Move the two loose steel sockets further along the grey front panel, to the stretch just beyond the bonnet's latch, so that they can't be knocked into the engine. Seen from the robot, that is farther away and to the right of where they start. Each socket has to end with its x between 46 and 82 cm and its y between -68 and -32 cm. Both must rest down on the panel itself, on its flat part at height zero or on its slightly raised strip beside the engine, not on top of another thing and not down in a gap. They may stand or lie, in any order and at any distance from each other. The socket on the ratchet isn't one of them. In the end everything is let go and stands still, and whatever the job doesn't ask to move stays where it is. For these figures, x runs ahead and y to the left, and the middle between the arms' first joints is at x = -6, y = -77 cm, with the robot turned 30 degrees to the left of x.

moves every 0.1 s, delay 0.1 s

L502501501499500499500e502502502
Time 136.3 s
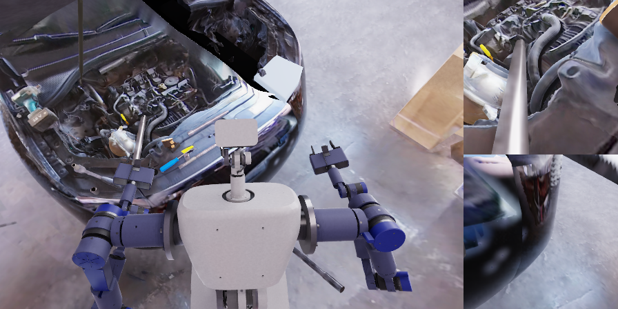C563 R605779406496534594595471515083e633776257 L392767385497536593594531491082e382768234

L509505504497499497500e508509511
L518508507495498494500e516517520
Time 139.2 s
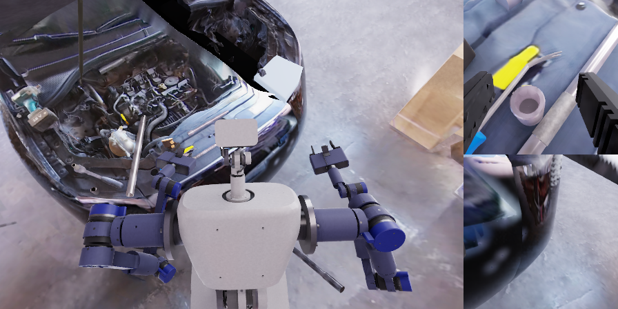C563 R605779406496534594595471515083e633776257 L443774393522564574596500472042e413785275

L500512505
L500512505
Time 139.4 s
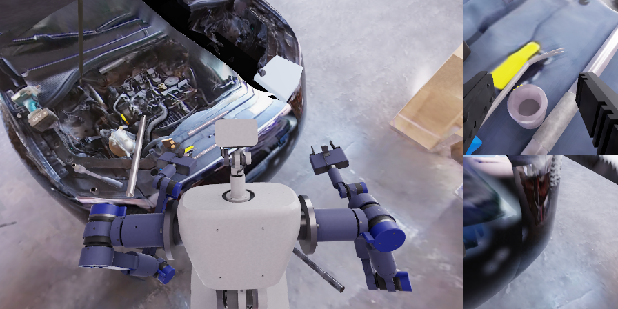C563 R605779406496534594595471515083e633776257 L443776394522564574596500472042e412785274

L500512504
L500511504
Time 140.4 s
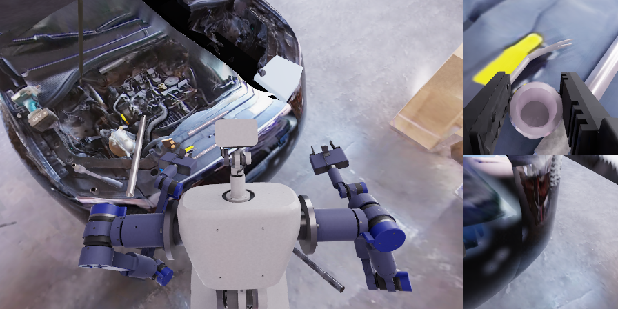C563 R605779406496534594595471515083e633776257 L443781395522564573596500472024e411785273

L504462504
L508451507
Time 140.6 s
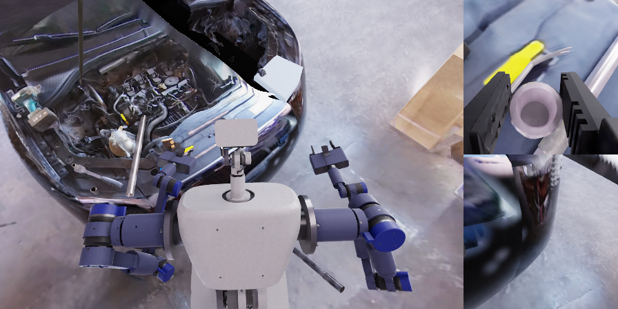C563 R605779406496534594595471515083e633776257 L443775395522565573596500472024e413786279

L518451516
L527456522
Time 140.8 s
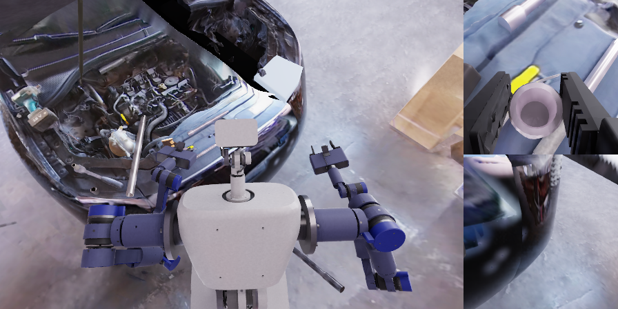C563 R605779406496534594595471515083e633776257 L445765398521565573596500472024e419785290

L518474514
L504492504
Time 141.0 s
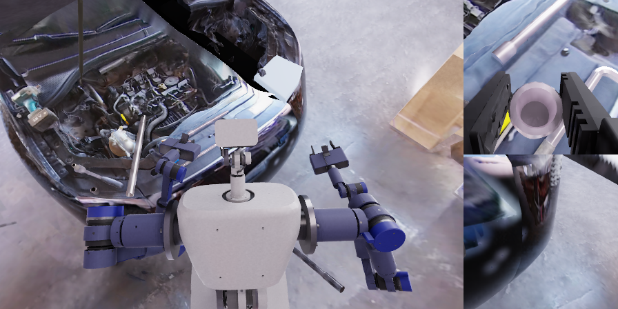C563 R605779406496534594595471515083e633776257 L451757402522564573596500471024e424783301

hold
hold
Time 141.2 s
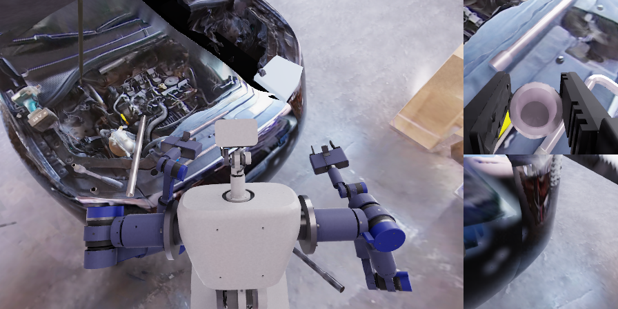C563 R605779406496534594595471515083e633776257 L451756402523564574596499471024e426783303

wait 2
L503500502e501499503
L509500509500501501490e503498507
L518501517501503501490e505497512
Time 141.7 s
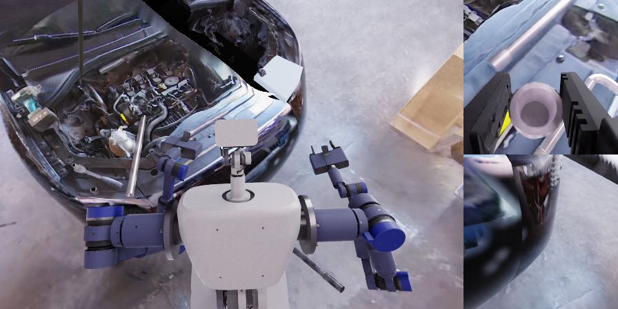C563 R605779406496534594595471515083e633776257 L452756403522564573596500471024e426782303

L527502524501504500490e506495515
L535503530501504501490e508493520
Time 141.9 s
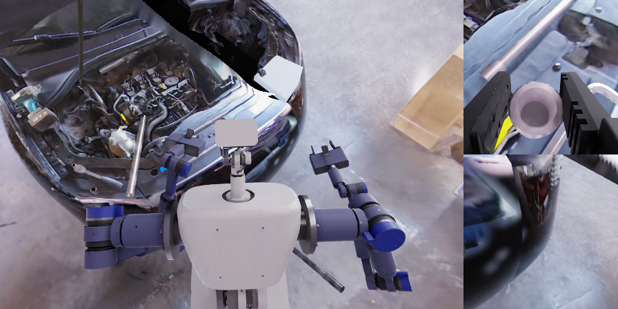C563 R605779406496534594595471515083e633776257 L456757408523564573595501469024e426782306

L541503535502505501490e509491524
L545504538502506501490e510489526
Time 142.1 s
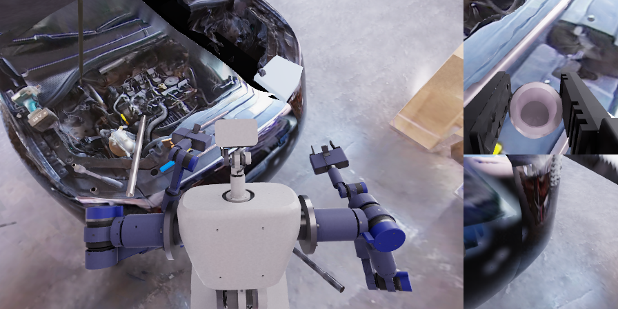C563 R605779406496534594595471515083e633776257 L464758415525564573594502466024e428780311

L549506539501506501490e511487528
L552507539501506500490e512485529
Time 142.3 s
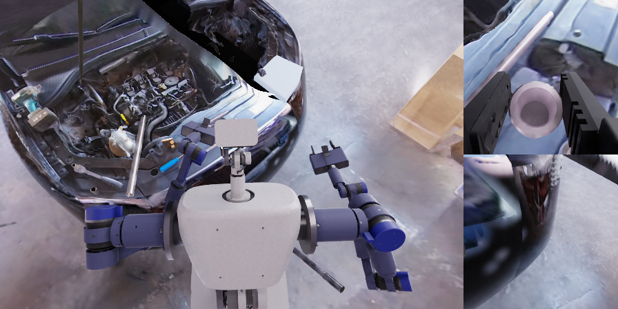C563 R605779406496534594595471515083e633776257 L475760424528563572592503461024e430778317

L552508539501506500490e512483529
L551509537500506500490e513481529
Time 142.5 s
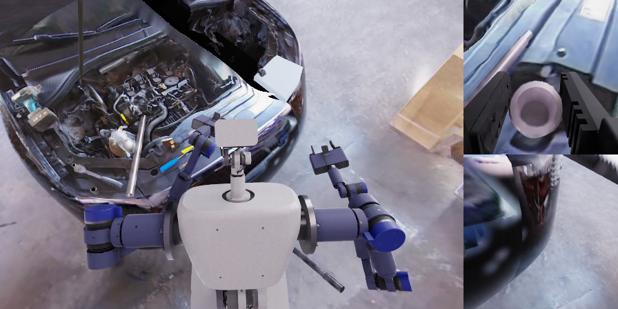C563 R605779406496534594595471515083e633776257 L486762433531563571590504457024e433774323

L549510535500506500490e513480528
L546510532500506499490e512479527
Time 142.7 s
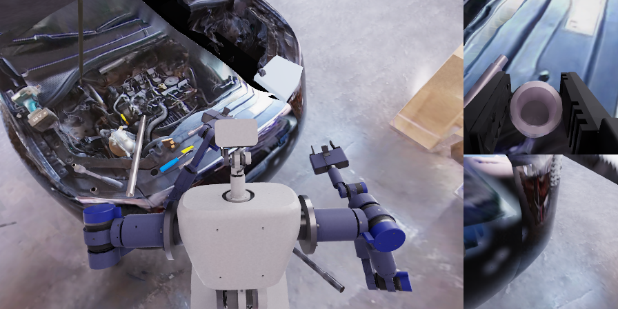C563 R605779406496534594595471515083e633776257 L497765441535563569588503453024e435770329

L542511529499505499490e511479525
L537511526499504500490e512478523
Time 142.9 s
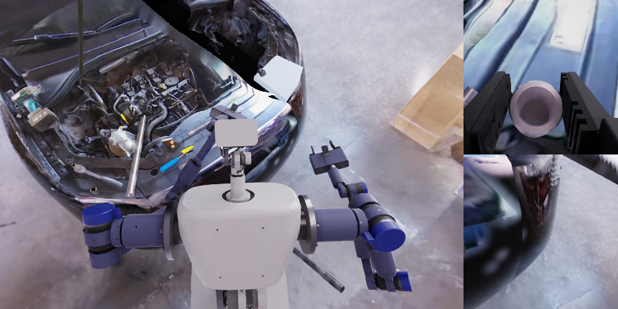C563 R605779406496534594595471515083e633776257 L506768448538563567586503449024e438766335

L532510523500503500490e511480519
L527509519499502499490e509482517
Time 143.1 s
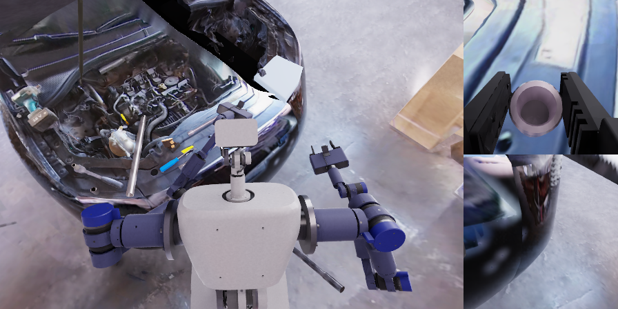C563 R605779406496534594595471515083e633776257 L514771453540564566585502447024e440761340

L521508516e507484514
L516506513500501499490e506486511
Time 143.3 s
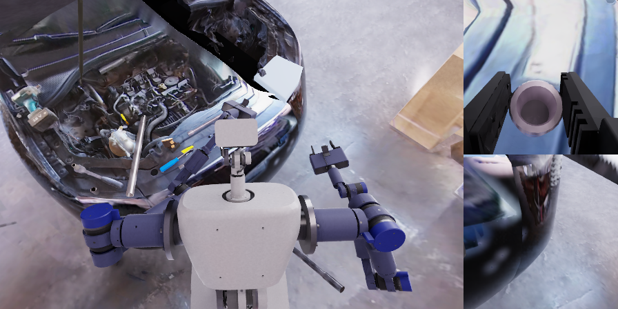C563 R605779406496534594595471515083e633776257 L519773457541564565584501446024e442758343

L511504508e505490507
L506502505e503494505
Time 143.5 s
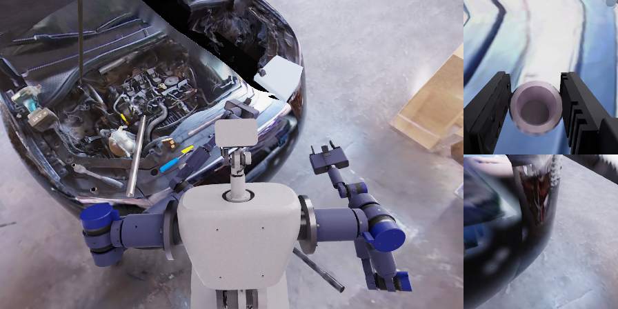C563 R605779406496534594595471515083e633776257 L522774460542564564584500445024e443755345

L503500502e502496503
hold
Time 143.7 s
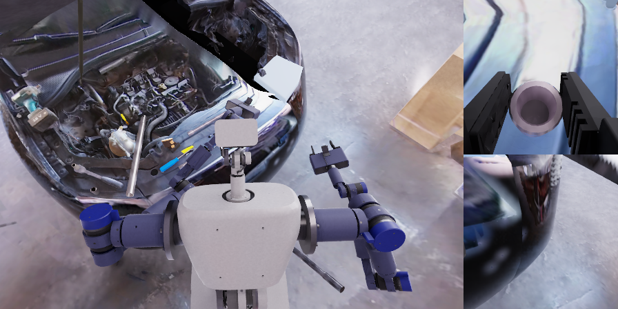C563 R605779406496534594595471515083e633776257 L523775461542564564584500445024e443754346

hold
hold
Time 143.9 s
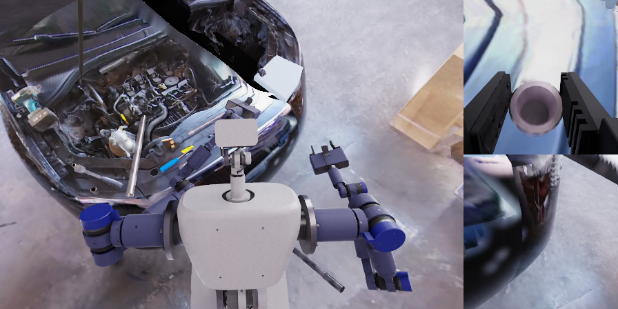C563 R605779406496534594595471515083e633776257 L523775461542564564584500445024e443754346

hold
L500506500
L500512500
L500514500
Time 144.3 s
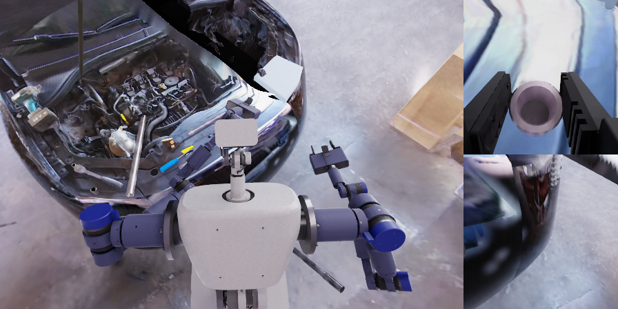C563 R605779406496534594595471515083e633776257 L524776461543564564583500445024e443754346

L500513500e489501506
L500511500e488500508
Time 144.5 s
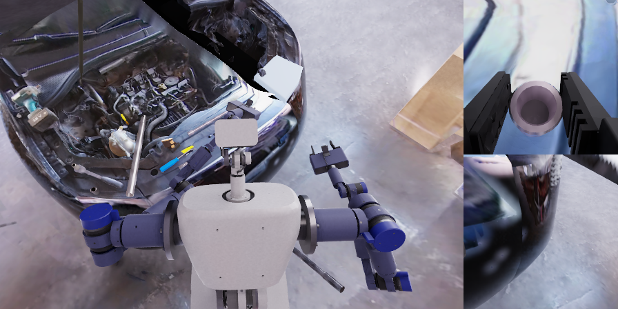C563 R605779406496534594595471515083e633776257 L524779460543564564583499445024e442755345

L497509501
L499504500499501501519
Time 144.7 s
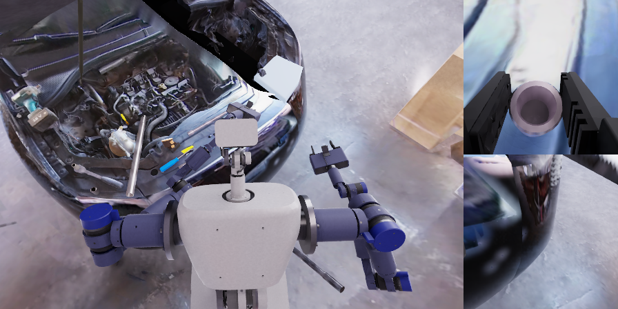C563 R605779406496534594595471515083e633776257 L524781460543564564583500445024e440755347

L500501500499501500519
L500500500500500500509
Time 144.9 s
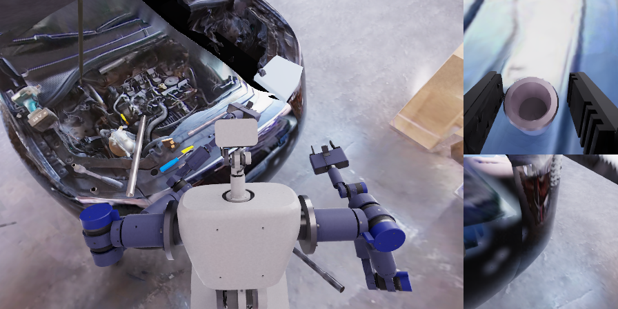C563 R605779406496534594595471515083e633776257 L524782460543564563583499444038e440755347

hold
hold
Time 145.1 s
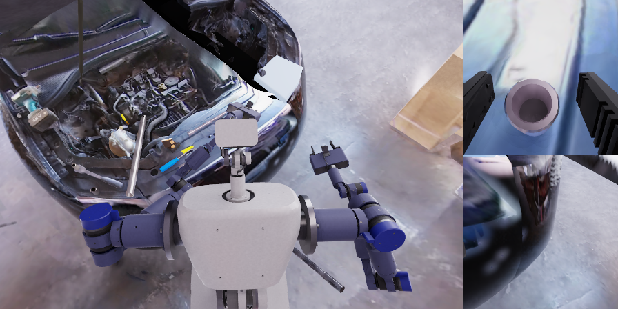C563 R605779406496534594595471515083e633776257 L524781460543564563583499444042e440755347

hold
L497489496500500500512
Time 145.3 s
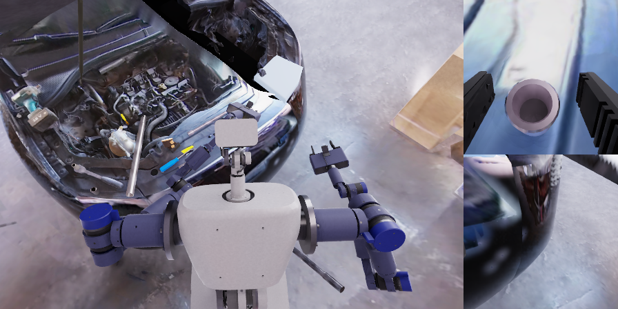C563 R605779406496534594595471515083e633776257 L524781460543564563583499444042e440755347

L494478492500500500512
L488467484500500500521
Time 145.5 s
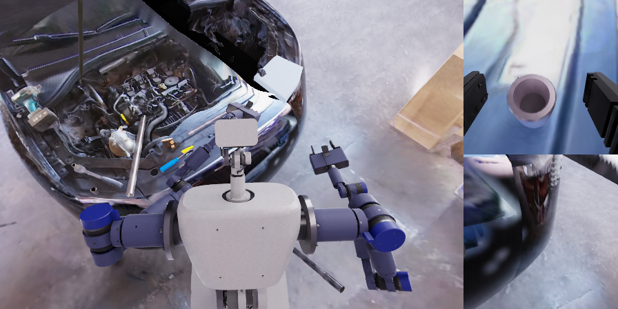C563 R605779406496534594595471515083e633776257 L524779459543565563583499444052e439756347

L483460476500500500516e482508502
L479463471500500500517e479510501
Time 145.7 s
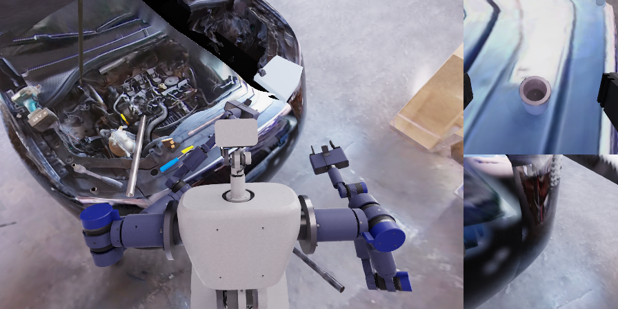C563 R605779406496534594595471515083e633776257 L521770455543564563583499444067e437757346

L476466468501500500512
L486483481500500500505
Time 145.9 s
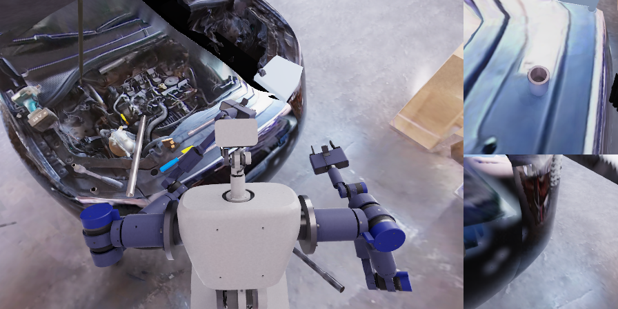C563 R605779406496534594595471515083e633776257 L516761448543564564583500444080e433759346

L497498496
hold
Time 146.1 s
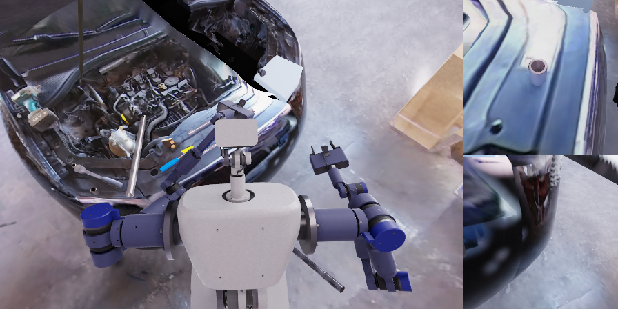C563 R605779406496534594595471515083e633776257 L514759445543564564583499444082e432760345

hold
hold
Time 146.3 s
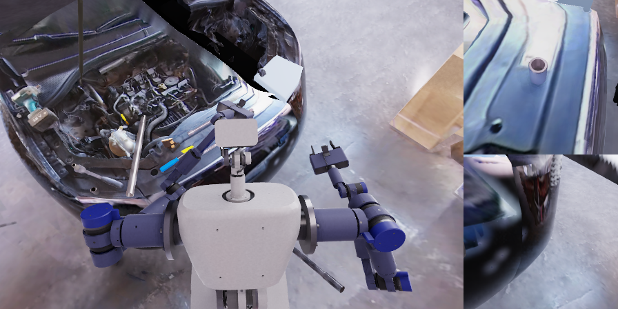C563 R605779406496534594595471515083e633776257 L514759445543564564583499444082e432760345

L497499500501499500500e500502498
L490493498502498500500e500505494
L478486495503496500500e501509489
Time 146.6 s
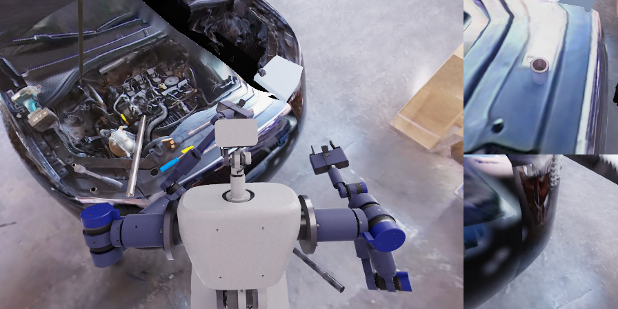C563 R605779406496534594595471515083e633776257 L513758445542564565584500445082e432761345

L465480493505493500500e501513483
L451478491505491500500e500516478
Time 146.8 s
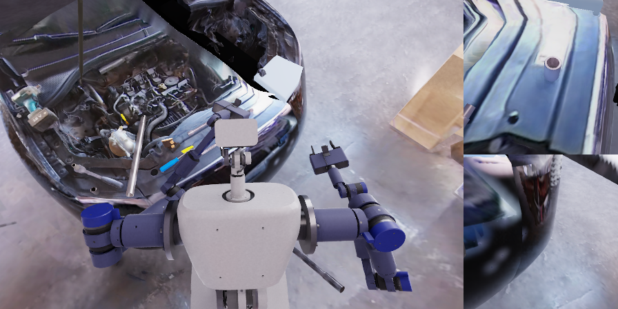C563 R605779406496534594595471515083e633776257 L506754444539562568586502449082e432763342

L435478488505487500500e500518474
L418479484504483500500e501519470
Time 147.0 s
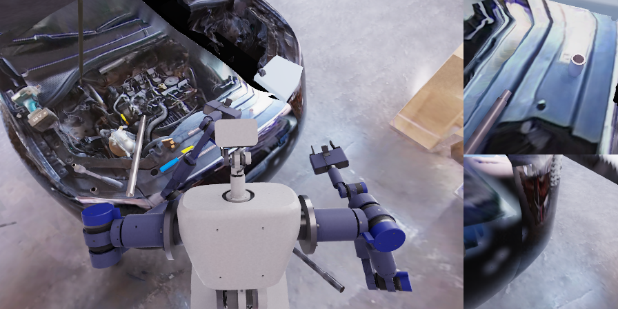C563 R605779406496534594595471515083e633776257 L493749441533559574590504456082e432767337

L403485477502480499500e501519466
L392492468500477498500e501518463
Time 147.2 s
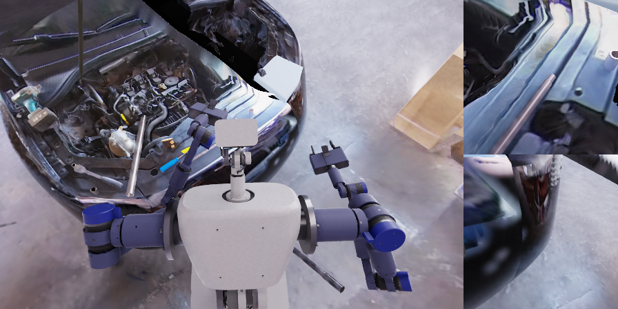C563 R605779406496534594595471515083e633776257 L474745437522556579595506469082e432771330

L384501457498474498500e501517462
L382509445496473498500e501515461
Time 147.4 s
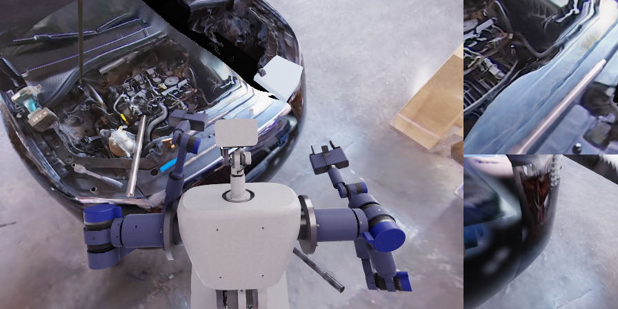C563 R605779406496534594595471515083e633776257 L449743429508556582599504488082e433775322

L385516434494473498500e501513462
L395522426492473496500e501510464
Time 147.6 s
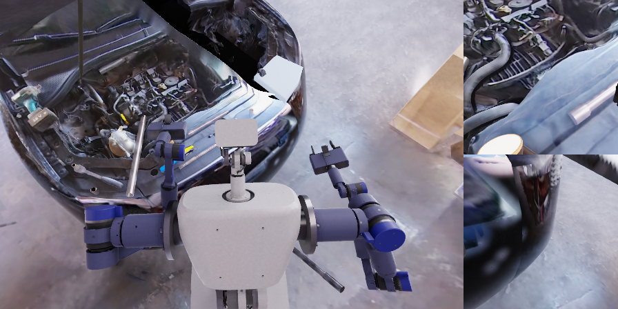C563 R605779406496534594595471515083e633776257 L423745415491559580600503508082e433778314

L409524422492474496500e501508466
L426523425492477496500e501506469
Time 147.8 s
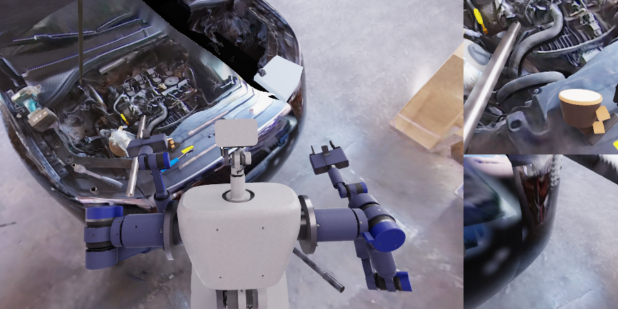C563 R605779406496534594595471515083e633776257 L402750398477564573596501529082e434780307

L444520434493482496500e501504476
L461515449495487497500e501502482
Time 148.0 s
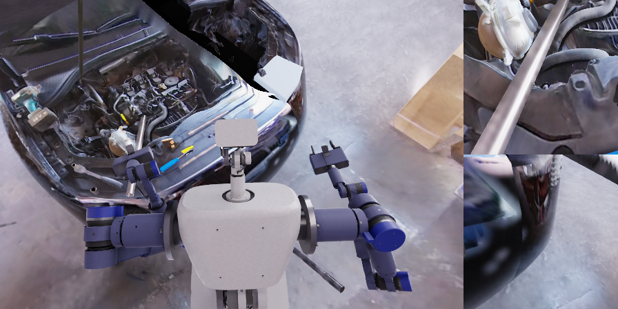C563 R605779406496534594595471515083e633776257 L387755381468569565590500544082e434781301

L479509469497492498500e501501489
L494503489499497499500e500500496
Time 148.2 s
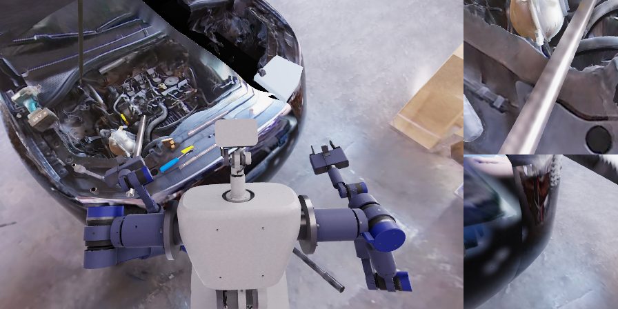C563 R605779406496534594595471515083e633776257 L380757372464572560586500551082e434781297

hold
hold
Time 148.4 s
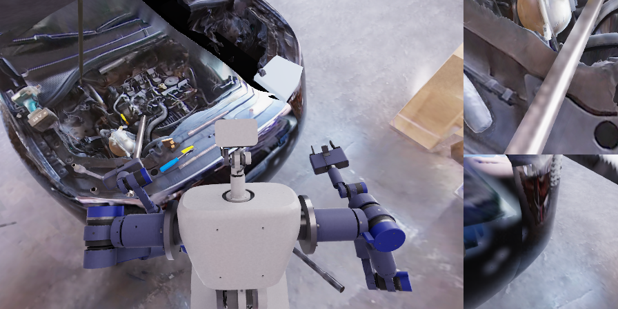C563 R605779406496534594595471515083e633776257 L379758370463572559585500553082e434781297

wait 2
L500499497498503504500e493502499
L503495490493512513500e477507496
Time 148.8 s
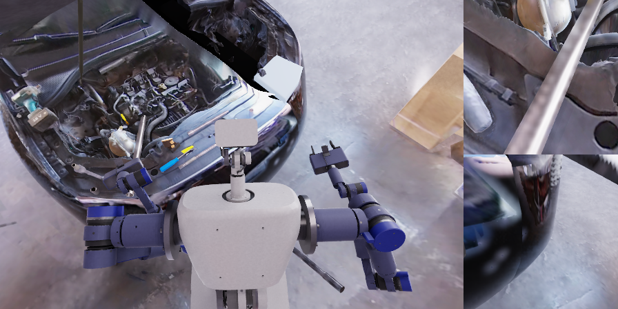C563 R605779406496534594595471515083e633776257 L379758370464572559586501552082e433782296

L507494481487521523500e458511492
L510497473483525528500e447512486
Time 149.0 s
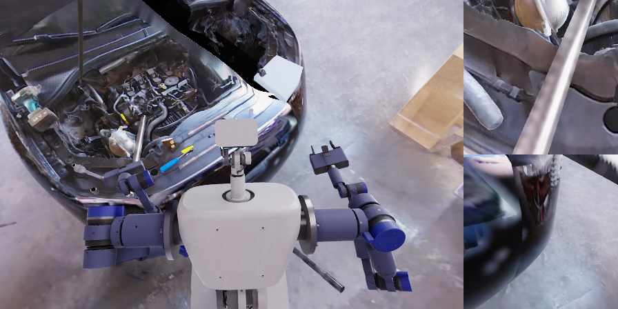C563 R605779406496534594595471515083e633776257 L381756367462572558590516539082e427783295

L509502468481526528500e446509485
L506506471482523524500e453505486
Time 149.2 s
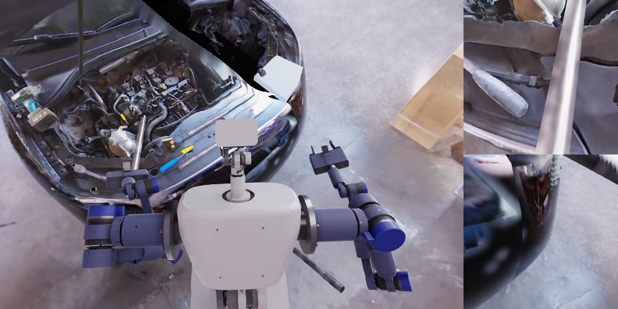C563 R605779406496534594595471515083e633776257 L384756361458572556590540517082e416786292

L503505481488514515500e470502490
L501502492496505506500e488500495
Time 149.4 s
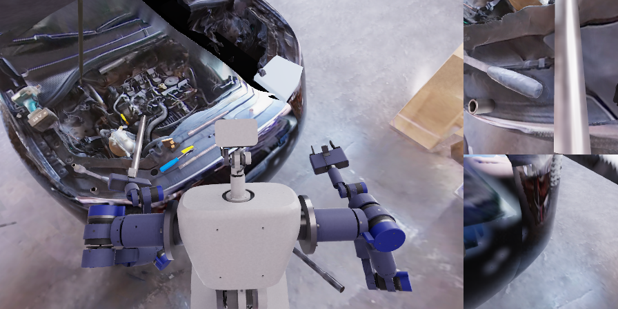C563 R605779406496534594595471515083e633776257 L385757355456572554584554498082e408786289

hold
hold
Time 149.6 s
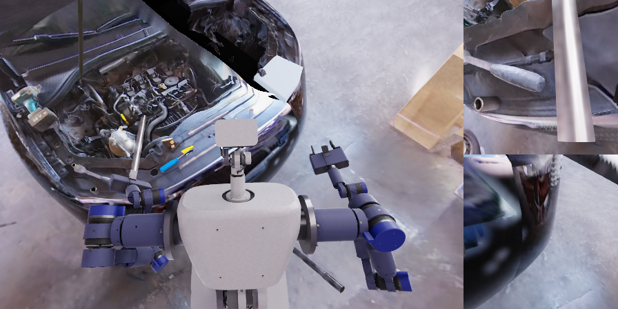C563 R605779406496534594595471515083e633776257 L385758354455572553582556494082e406787288

hold
hold
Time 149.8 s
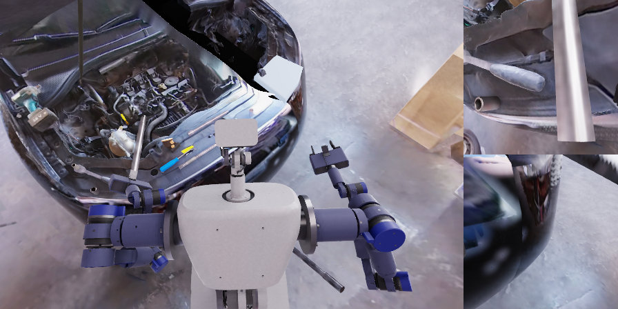C563 R605779406496534594595471515083e633776257 L385758354455572553582557494082e406787288

L497500501501498499500e501500499
L491501503504493496500e502500495
L483503506507488493500e503500488
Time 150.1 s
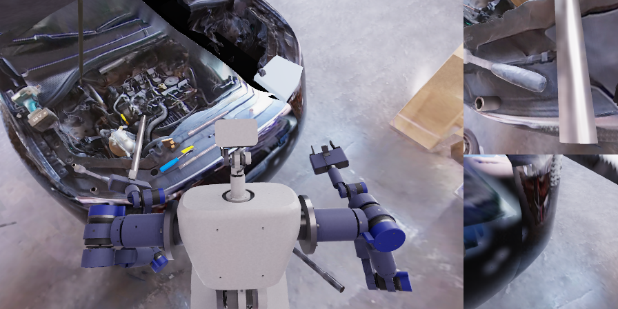C563 R605779406496534594595471515083e633776257 L384757354454571553583555498082e406787287

L474506508510483490500e505500482
L466508507512479488500e506500477
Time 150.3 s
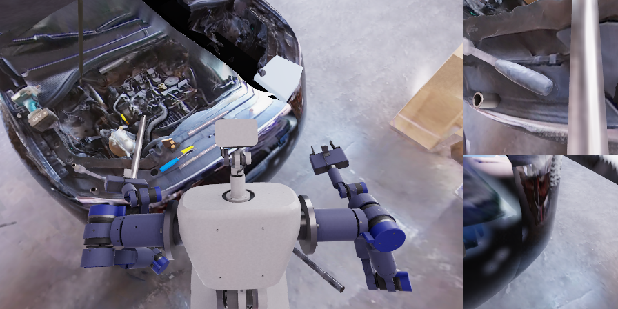C563 R605779406496534594595471515083e633776257 L379758356452570553586550511082e406787284

L460510503514476488500e507499475
L455513499515474488500e508498470
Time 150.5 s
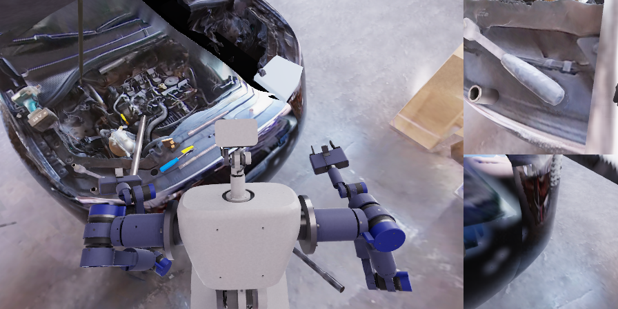C563 R605779406496534594595471515083e633776257 L371760357450569552586539532082e408786279

L453515494515475488500e509497472
L454514489515476489500e509496473
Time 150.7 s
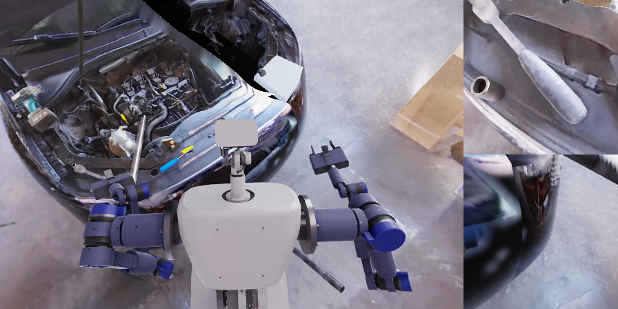C563 R605779406496534594595471515083e633776257 L360762356445567550581526553082e410786273

L457513486513478491500e508496476
L463512485511482493500e507496480
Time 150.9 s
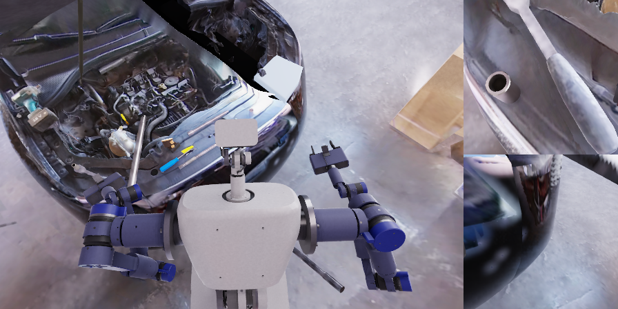C563 R605779406496534594595471515083e633776257 L351765353442566547571513569082e412785267

L472509487509486495500e507496483
L484505491505492498500e504497490
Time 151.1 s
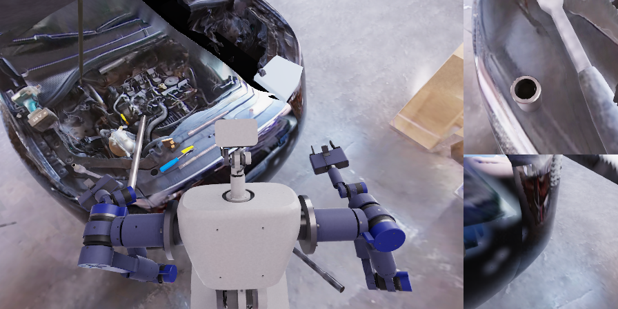C563 R605779406496534594595471515083e633776257 L343767350439565545562503579082e413784264

L494502497e501499496
hold
